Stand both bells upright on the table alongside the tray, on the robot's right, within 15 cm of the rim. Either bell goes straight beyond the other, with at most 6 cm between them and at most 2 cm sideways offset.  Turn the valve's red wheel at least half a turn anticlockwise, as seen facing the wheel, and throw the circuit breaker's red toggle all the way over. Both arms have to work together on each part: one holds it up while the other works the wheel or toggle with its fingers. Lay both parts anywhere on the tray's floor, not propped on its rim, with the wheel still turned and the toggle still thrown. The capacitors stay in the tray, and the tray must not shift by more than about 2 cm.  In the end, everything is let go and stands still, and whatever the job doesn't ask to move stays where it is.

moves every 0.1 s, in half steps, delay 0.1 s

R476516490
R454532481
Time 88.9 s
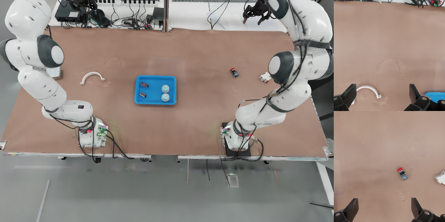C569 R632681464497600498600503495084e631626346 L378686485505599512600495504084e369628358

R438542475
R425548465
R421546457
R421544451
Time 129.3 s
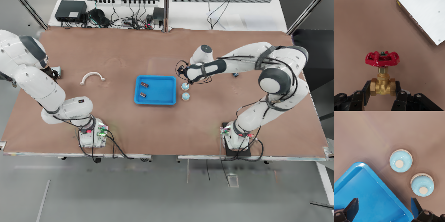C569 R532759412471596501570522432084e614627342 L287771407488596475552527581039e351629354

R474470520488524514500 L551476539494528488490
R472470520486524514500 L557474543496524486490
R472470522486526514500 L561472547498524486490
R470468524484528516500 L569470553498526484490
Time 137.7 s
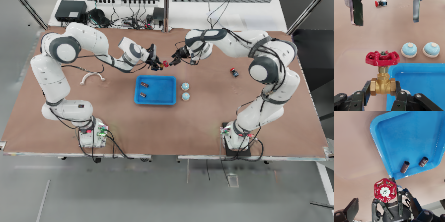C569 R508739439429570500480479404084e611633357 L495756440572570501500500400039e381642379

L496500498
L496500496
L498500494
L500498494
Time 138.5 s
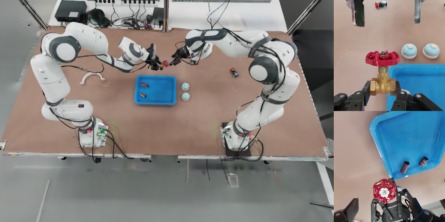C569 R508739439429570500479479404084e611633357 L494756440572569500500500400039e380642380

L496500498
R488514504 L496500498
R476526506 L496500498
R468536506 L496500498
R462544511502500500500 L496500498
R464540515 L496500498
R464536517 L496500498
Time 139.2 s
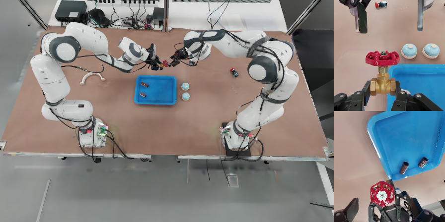C569 R505742438429571499480478405084e610634358 L494756440572569500500500400039e380642380

R466532516 L496500498
R468528516 L496500498
R474524514 L496500498
R474524512
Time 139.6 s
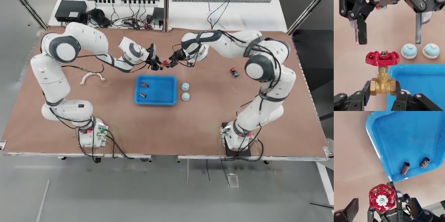C569 R503745438429571499479478405084e608636361 L494756440572569500500500400039e380642379

R476524512
R474526512
R472528512
R476524512
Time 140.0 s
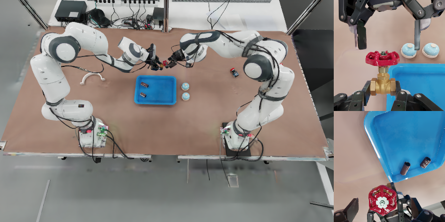C569 R501746438429571499479478405084e607637362 L494756439572570500500500400039e380642379

R480520512
R484516514
R486514514
R488514512
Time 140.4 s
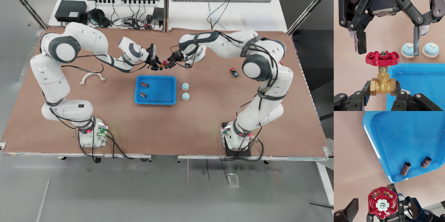C569 R500747439429571499479478405084e606638363 L494756439572570500500500400039e380642379

R488514510
R492512508
R496508506
R500502504
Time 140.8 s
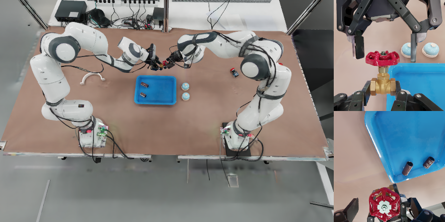C569 R498749440429570500480479404084e605639365 L494756439572570500500500400039e380642379

R504498502
R504496500
R504496498
R504496496
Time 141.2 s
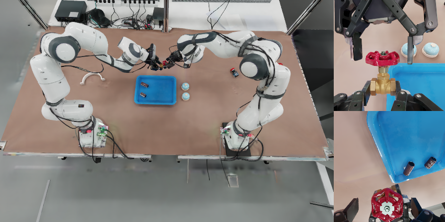C569 R498749440429570500480480404084e605639365 L494756439572570500500500400039e380642379

R504496496
R504496496
R504496496
R504496496
R504496496
R502496496500500500460
R502496494500500500460
R502496494500500500460
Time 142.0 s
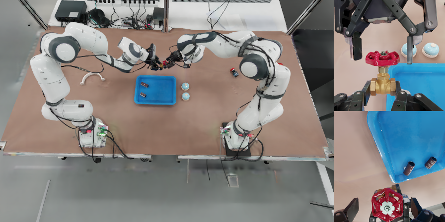C569 R498749440429570500479480404069e605639365 L494756439572570500500500400039e380642379

R504498494500498500460
R504500496500498500460
R506502498500500500460 L504498500
R506502498500500500460
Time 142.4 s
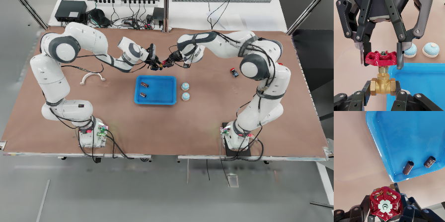C569 R498748440429570500480480404050e605639365 L494756439572570500500500400039e380642379

R506502498500500500460
R506502498
R504502500
R504502500
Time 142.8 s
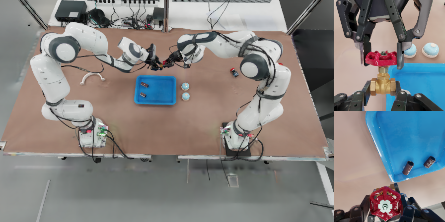C569 R498748440429570500480480404050e605639365 L494756439572570500500499400039e380642379

hold
R504502502534466500490
R502502502568432499490
R502502502588412499490
R502504502572430499490
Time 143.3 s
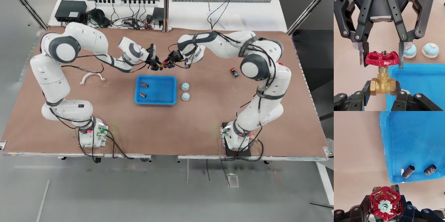C569 R498748440428570500505505400050e606639365 L494756439572570500500499400039e381642379

R502504502578424499490
R500506502586418499490
R498506502570434497490 L496502500
R498506504578426497490 L496504500
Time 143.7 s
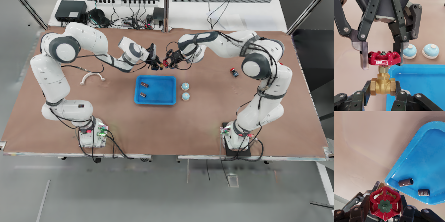C569 R499748439428570499542542419050e607639365 L495755439572569500500499400039e381642379

R496506506586418497490 L496504502
R496504506570432497490 L494504502
R494504508578426497490 L494504502
R494504508586418499490 L494504502
